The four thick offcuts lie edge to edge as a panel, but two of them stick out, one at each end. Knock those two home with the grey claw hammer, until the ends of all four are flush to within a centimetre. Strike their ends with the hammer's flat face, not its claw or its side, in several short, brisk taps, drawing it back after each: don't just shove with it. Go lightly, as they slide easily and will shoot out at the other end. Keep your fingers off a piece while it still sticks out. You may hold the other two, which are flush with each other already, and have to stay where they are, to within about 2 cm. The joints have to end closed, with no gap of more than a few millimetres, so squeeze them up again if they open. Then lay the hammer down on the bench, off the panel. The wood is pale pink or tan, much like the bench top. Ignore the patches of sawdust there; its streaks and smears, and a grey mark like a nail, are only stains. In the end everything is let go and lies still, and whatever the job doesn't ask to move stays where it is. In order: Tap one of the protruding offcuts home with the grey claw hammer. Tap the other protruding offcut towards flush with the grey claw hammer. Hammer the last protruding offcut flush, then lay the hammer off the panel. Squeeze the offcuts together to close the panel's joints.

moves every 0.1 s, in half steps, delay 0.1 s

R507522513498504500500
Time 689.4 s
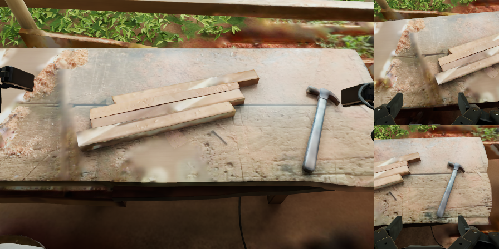C558 R587618333503588548600500495089e567568183 L409616345502588547599503490089e419567194

R513544528496506502500
R526584553492512501500
R540616573488518503500
R551638586486524502500
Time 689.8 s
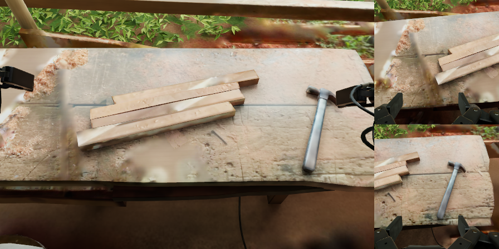C558 R589628339503588547600502490089e568560193 L409616345502588547599503490089e419567194

R560648593482526502500
R564652595482526502494
R566652598482524500494
R565648604482524500494
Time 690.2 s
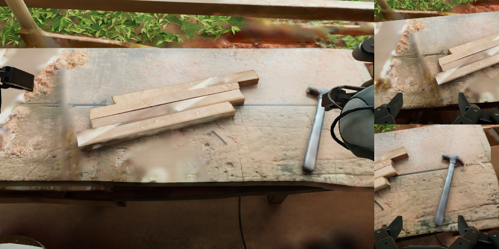C558 R594650350506591540598503479083e569546218 L409616345502588547599503490089e419567194

R565648606482524500500
R565648610482524500500
R565650610482526502500
R561640605486524502500
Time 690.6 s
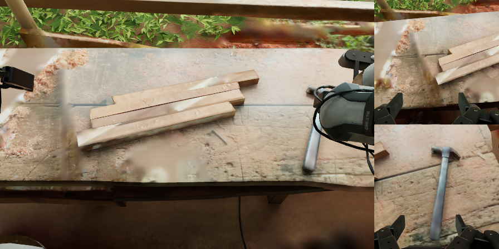C558 R601670362509594531595501469083e573541250 L409616345502588547599503490089e419567194

R556630599488522503500
R544602581492518501500
R533576566494514501500
R521544547498510500500
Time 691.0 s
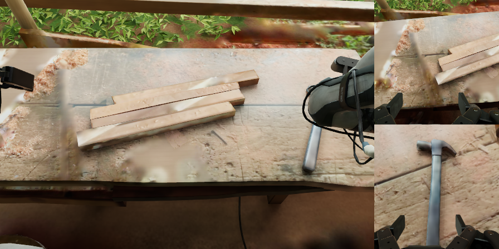C558 R607685371511596525592500462083e575544272 L409616345502588547599503490089e419567194

R511518533500506500500
R506504523
R502496516
R501496512
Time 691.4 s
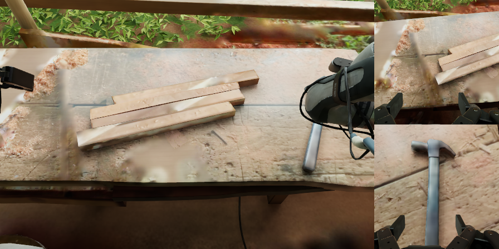C558 R608687373511596525592499461083e576546277 L409616345502588547599503490089e419567194

R501498510
R499500508
R499500506
R500502504
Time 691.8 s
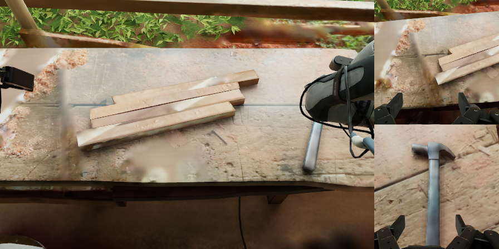C558 R608686375511596525592500460083e576547277 L409616345502588547599503490089e419567194

hold
hold
hold
hold
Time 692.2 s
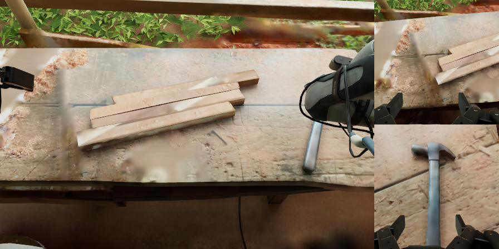C558 R608687375511596525591500460083e576547279 L409616345502588547599503490089e419567194

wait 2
R507532511
R514564522
R519592530500498500495
R524610535500496498495
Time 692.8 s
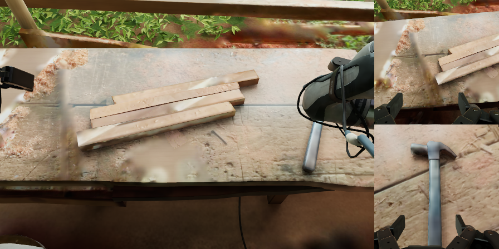C558 R608694377511596525591501458080e577551285 L409616345502588547599503490089e419567194

R527606533498496498495
R527594531
R523566527
R520544522
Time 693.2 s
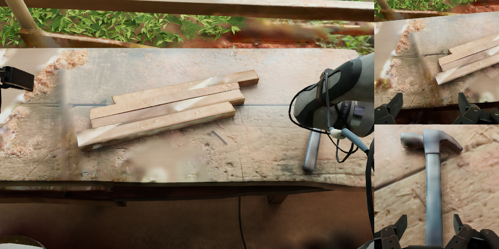C558 R610707380511596524591500457077e579558295 L409616345502588547599503490089e419567194

R516522516
R513508509502494498500
R512500505502494500500
R510496501
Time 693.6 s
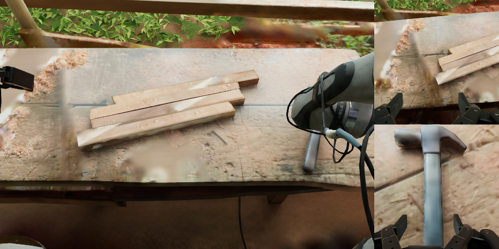C558 R610710382511596524591500458077e580561299 L409616345502588547599503490089e419567194

R510496501
R510496499
R508496499
R504498498
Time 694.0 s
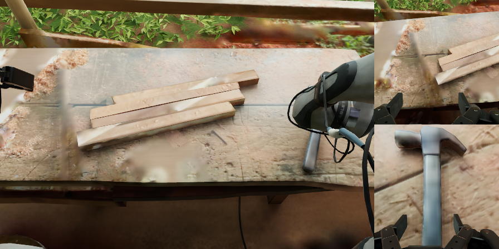C558 R611710382511596525591500459077e581561299 L409616345502588547599503490089e419567194

hold
hold
hold
hold
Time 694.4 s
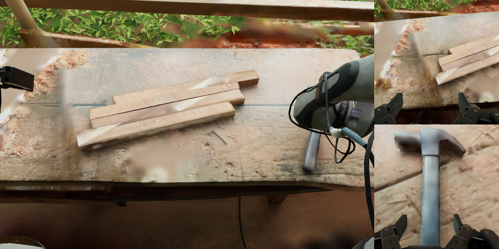C558 R612710382511596525592500460077e582561298 L409616345502588547599503490089e419567194

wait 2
R500498498500500500460
R500498498500500500460
R500498498500500500460
R500498498500500500460
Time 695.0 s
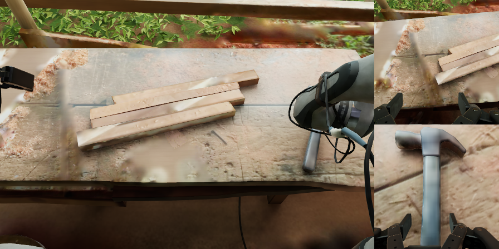C558 R612710382511596525592500460056e582561298 L409616345502588547599503490089e419567194

R500498498500500500460
R500498498500500500460
R500498498500500500463
R500498498500500500469
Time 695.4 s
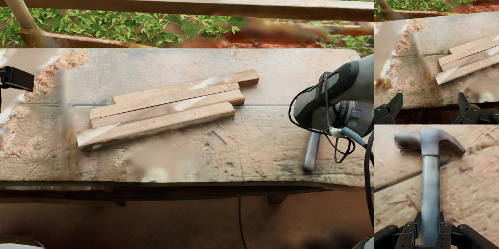C558 R612710382511596525592500460032e582560298 L409616345502588547599503490089e419567194

R500498498500500500469
R500498498500500500469
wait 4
R500468500
R498436502
R493416525492484499490
R488400553486468500490
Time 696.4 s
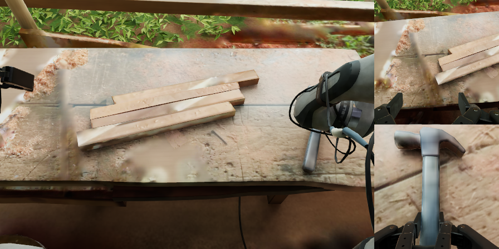C558 R611706382509597523593500463032e581559296 L409616345502588547599503490089e419567194

R483402583480452500490
R481410607476444501490
R484426615474440501490
R489438620472440499490
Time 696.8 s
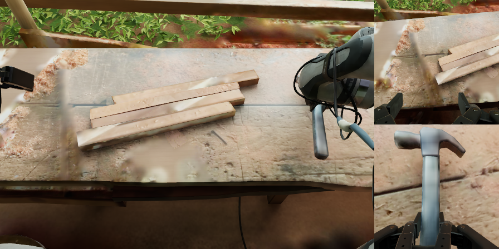C558 R606693392502599512600499490032e581558295 L409616345502588547599503490089e419567194

R493452622472438499490
R495462622470438499490
R501510603476454497490
R509550583484470496490
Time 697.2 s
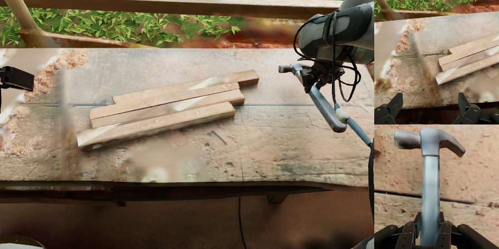C558 R602688404499600500598501519032e582564301 L409616345502588547599503490089e419567194

R514564558490486497490
R516558538492494495490
R515530528494496495490
R515502528
